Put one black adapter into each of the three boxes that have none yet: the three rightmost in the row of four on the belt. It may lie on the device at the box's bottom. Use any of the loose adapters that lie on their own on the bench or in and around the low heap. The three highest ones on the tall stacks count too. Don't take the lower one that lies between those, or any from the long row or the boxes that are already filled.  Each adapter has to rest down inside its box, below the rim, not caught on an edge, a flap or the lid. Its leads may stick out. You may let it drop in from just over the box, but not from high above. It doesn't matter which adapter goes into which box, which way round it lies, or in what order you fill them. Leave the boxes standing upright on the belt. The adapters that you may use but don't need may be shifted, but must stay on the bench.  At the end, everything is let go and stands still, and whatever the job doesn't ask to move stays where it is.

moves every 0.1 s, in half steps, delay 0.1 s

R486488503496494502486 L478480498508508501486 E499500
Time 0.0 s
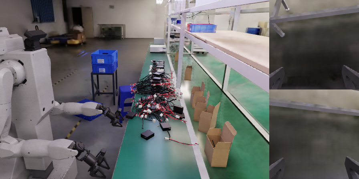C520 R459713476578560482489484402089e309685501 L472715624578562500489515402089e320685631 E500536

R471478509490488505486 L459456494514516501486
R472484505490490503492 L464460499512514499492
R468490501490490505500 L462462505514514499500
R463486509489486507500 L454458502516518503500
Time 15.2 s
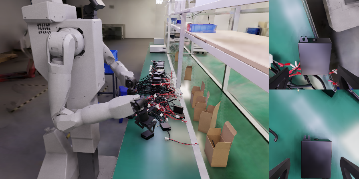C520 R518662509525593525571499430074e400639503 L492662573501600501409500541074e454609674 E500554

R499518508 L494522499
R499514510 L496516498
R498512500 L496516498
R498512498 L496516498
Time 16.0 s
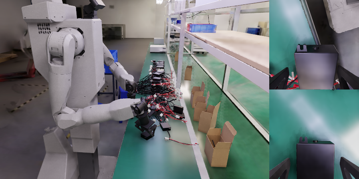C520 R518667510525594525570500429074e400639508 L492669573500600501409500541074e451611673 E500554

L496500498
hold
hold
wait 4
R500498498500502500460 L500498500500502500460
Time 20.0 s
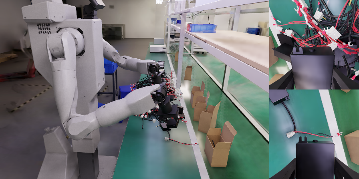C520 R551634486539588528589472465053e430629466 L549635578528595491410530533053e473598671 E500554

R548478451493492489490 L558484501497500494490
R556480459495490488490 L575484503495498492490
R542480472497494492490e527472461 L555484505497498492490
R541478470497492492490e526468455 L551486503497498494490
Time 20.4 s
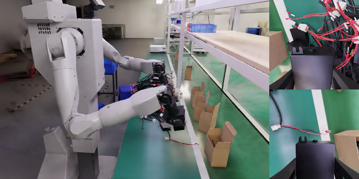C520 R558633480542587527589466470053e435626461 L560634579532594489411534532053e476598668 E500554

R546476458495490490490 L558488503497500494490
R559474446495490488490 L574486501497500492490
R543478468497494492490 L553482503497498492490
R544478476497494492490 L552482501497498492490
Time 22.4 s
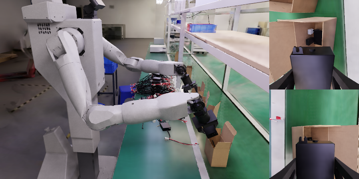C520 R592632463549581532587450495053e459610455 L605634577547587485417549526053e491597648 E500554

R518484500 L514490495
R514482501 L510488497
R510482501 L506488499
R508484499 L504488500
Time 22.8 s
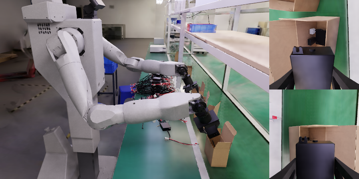C520 R593632463549581532586450495053e460610455 L606634577547587485417549526053e492596646 E500554

R508484499 L502488498
R508484499 L502488498
R506486499 L502490500
R504490500 L502492500
R502494500 L500492498
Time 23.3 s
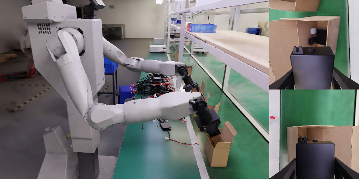C520 R594631463550581532586449495053e461610455 L607634577547587485417549526053e492596646 E500554

R502496500 L500494500
hold
hold
hold
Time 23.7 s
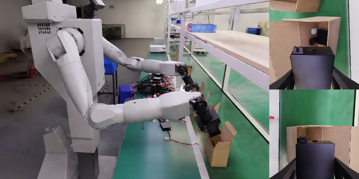C520 R594630463550580532586449495053e461609455 L607633576547587485417550526053e493596646 E500554

hold
R508512499 L516506495498500498490
R516522499 L529510489
R516522499 L529508485
R512518503 L519510486
R512514503 L513512489
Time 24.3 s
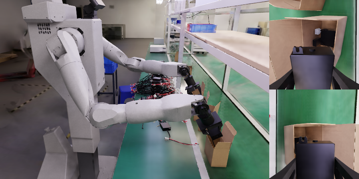C520 R597635462550580532586449495053e463609457 L612635575548586484418551525053e494596643 E500554

R510512501 L509514491
R508510499 L510514495
R508510499 L510512495
R508510499 L509510493
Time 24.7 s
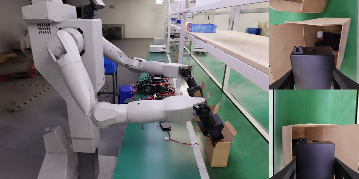C520 R599637462550580532586449495053e464608458 L613638574548586484418550526053e495596640 E500554

R508508501 L510510495
R506506501 L505508493
L501502494
L500498496
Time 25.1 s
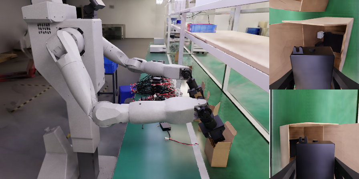C520 R600639462550580532586449495053e465608458 L615640574548586485417550525053e495596639 E500554

hold
hold
R500498500498500502514 L502498498500500498514
R500498500498500502513 L502498498500500498514
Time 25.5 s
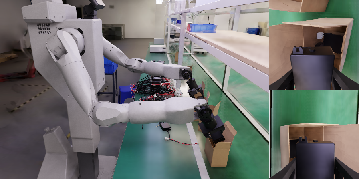C520 R600639462550580532586449495053e465608458 L615640574548586484418551525053e495596638 E500554

R500496500500500502512 L500500500500500500512
hold
R496504500
R496504500
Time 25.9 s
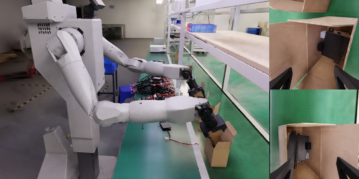C520 R601638462551580531585448495064e466608458 L615639574549586484418551525064e495596638 E500554

hold
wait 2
R478478504 L488486503
R460454506 L476472506
R464460503 L478472506
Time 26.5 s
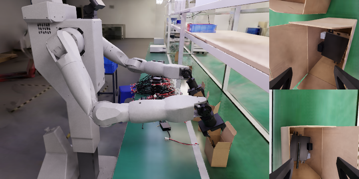C520 R597633464550581532586449496064e464608457 L613636572549586483419552526064e495596640 E500554

R465470511498496502500 L482474520
R461472534497492506500 L472474525
R460464548496490504500 L468470525
R474476563496486504500 L473470533
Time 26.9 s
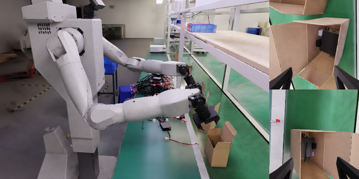C520 R591627467547582532587451499064e460610455 L609631574549585484419552526064e493596645 E500554

R482492568497484508500 L478474540
R488498571497482508500 L476478546
R497492551498488504500 L485488534
R501484550498490502500 L489492537
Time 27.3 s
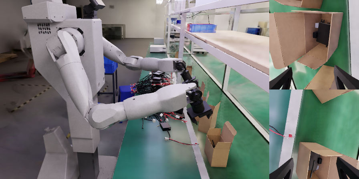C520 R586628480538586534589456510064e461610457 L605626581550585484419552526064e490595652 E500554

R497488558497486506500e520482502 L492492543
R497490573497482508500e526480504 L489494551
R500488544498490504500 L494496541
R503484538498492502500 L494496541
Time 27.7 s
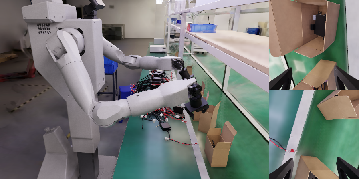C520 R585626495530588537590461521064e465608459 L603624590550585484419552525064e488594658 E500554

R497492555497488506500 L492494545
R494494573497482508500e529478509 L488494549
R499492556498488504500e522478498 L494498541
R502486544498490504500 L494496543
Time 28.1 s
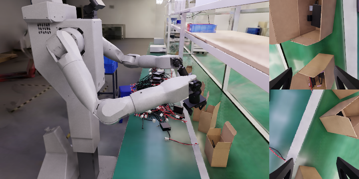C520 R583627505522590538589466529064e469607462 L602623595550585484419552526064e485593663 E500554

R502486542494490505500 L492494545
R498488564495484507500 L490492551
R497492558498488504500e524474502 L495496539
R499490556500488504500e528470497 L494496541
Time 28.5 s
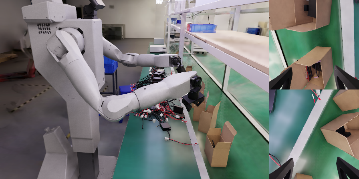C520 R582627518514592537587471539064e474604465 L601622605549586484418552525064e482591669 E500554

R500488544497488506500 L492494543
R503484552495486507500 L488494551
R502486550498488502500 L494496541
R497492560498486504500e529470509 L496496541
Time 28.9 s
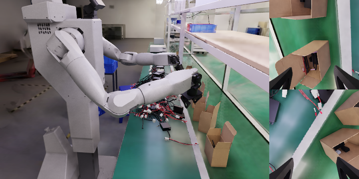C520 R582626525508593536586476546064e479600467 L599621611549586484418551525064e479590673 E500554

R496494565497486506500e537460511 L494492543
R501486560495486507500 L490492549
R509474537498492502500 L494496541
R502484550498488504500 L494496543
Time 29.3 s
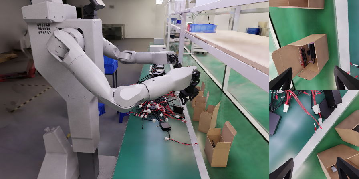C520 R580626537500594534582481554064e485595471 L598620619549586484418551525064e476588677 E500554

R494496565497484506500e534462525 L492494545
R491498577495482509500e541454530 L490494549
R502486548498490504500 L493494539
R512472545500492502500 L496494541
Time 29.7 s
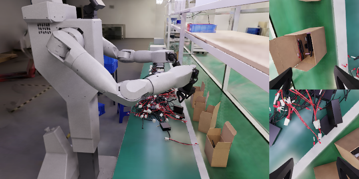C520 R577627551490595531576487564064e491590478 L597619628549586485418551525064e473586682 E500554

R503488554497486506500 L492492545
R494500571495482508500e534456549 L490494551
R491496561498488504500e528458524 L494496541
R501494552498488502500 L493494539
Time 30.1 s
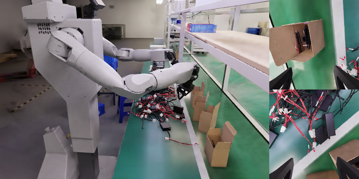C520 R575628563481595527569494572064e496585487 L596618635549586484418551526064e470584686 E500554

R510496547498488504500 L494492543
R501510556497486506500 L492494547
R491510557499488506500e520468544 L494494541
R492516545498490504500e517468533 L495494533
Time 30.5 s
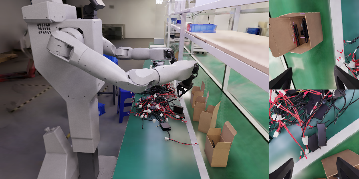C520 R576629570477594524565496576064e499581495 L595616641549586484418552526064e467582689 E500554

R506510524498492500500 L494498527
R515502513498496500500 L496500524
R503508516498496502500 L496498522
R498510518500494502500e510478517 L498496518
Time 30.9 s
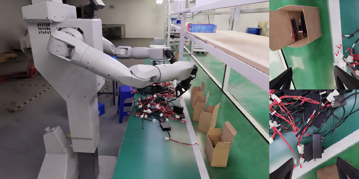C520 R576632576473594522561499579064e502577501 L594616646549586484418552526064e465580691 E500554

R495510516e511474511 L497498514
R507500511500498500500 L497498514
R511494509500498500500 L497498514
R505502510498496500500 L497498514
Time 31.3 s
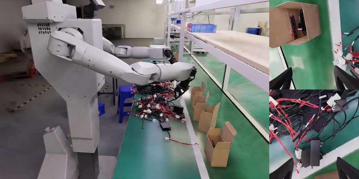C520 R575635578471594520558500581064e502575505 L593616648549586484418551526064e465580692 E500554

R499504514 L499496512
R499502508e506482503 L499496508
Re506482495 L499498506
R508490497
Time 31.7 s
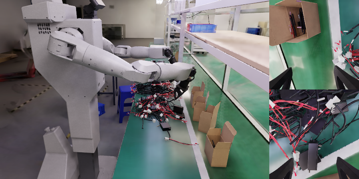C520 R573637581469593518556502583064e503574507 L593615649549586484418552526064e464579693 E500554

R509488493
R506494495
hold
hold
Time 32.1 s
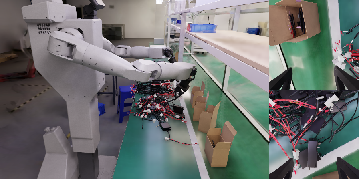C520 R574636580470594519556501583064e503573506 L593615649549586484418551525064e464579693 E500554

hold
R500496502
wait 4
R502520496502502500489
R505542490502504500489
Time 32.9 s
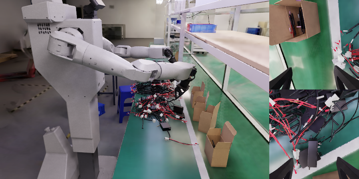C520 R575636580471594519557501582062e503573507 L593615649549586484418551525064e464579693 E500554

R503560486500504502494
R497566488498504502500
R492560497
R492536503
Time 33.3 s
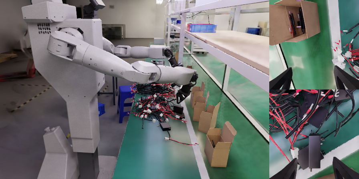C520 R577647577472594520560500580053e502576508 L593615649549586484418551525064e464579693 E500554

R494526505e499500508
R496526504e499498508
R500520502
R502512502
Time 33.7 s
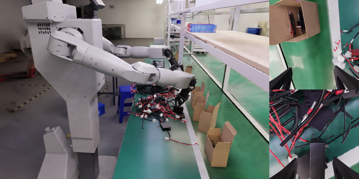C520 R576653577471594520559501581053e501577510 L593615649549586484418551525064e464579693 E500554

R498514502
R496516502
R496516502
R494520503
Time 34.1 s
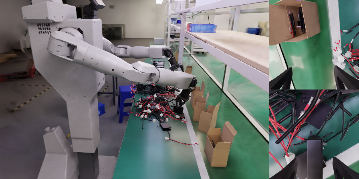C520 R577654577472594521559500581053e501577512 L593615649549586484418551525064e464579693 E500554

R494516503
R494508503
R494504503
R496502502
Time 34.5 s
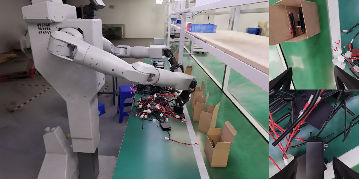C520 R576656577472594521559500581053e501578514 L593615649549586484418551525064e464579693 E500554

R496504500
R496504500
R496502502
hold
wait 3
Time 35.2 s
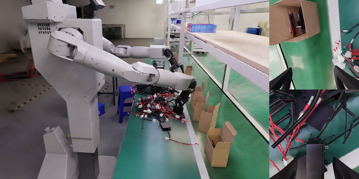C520 R576657578472594521559500581053e500578514 L593615649549586484418551525064e464579693 E500554

hold
R500498498502500500460
R500498500502500500460
R500500498500500500460
R502498498500502500478
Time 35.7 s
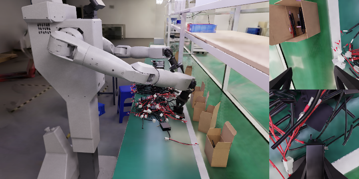C520 R576657578472594521559500581022e500578514 L593615649549586484418552525064e464579693 E500554

R500498500500500500478
R500498500500500500478
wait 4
R502464498502508496490
R504432498501516494490
R511398487503524490490
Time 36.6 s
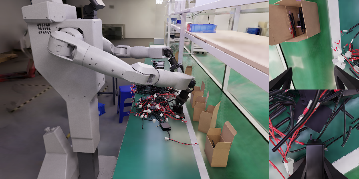C520 R574653579474594522563499578023e501577507 L593615649549586484418552525064e464579693 E500554

R520376480501530488490
R526382476503532484490
R524400476503534484490
R520430474501534486490
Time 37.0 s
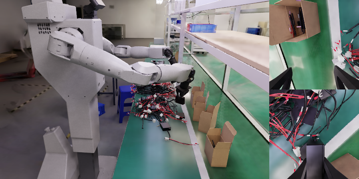C520 R578634576487595528577493563023e503573491 L593615649549586484418552525064e464579693 E500554

R520446472501532486490
R522460472501532486490
R522464472503534488490
R523472470503534486490
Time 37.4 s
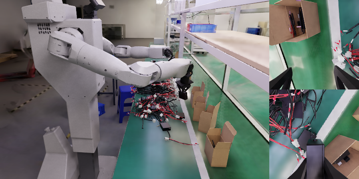C520 R581625572502595530589484543023e502571481 L593615649549586484418552525064e464579693 E500554

R523478468503534486490
R519490466501534488490
R519494468501534488490
R521494468501534488490
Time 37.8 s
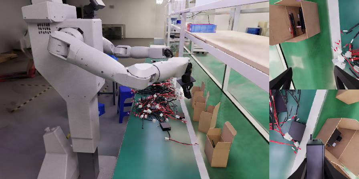C520 R587621565522594528595473516023e499573473 L593615649549586484418552525064e464579693 E500554

R523494470503534488490
R523496470503534486490
R521498468503534486490
R521500468501532488490
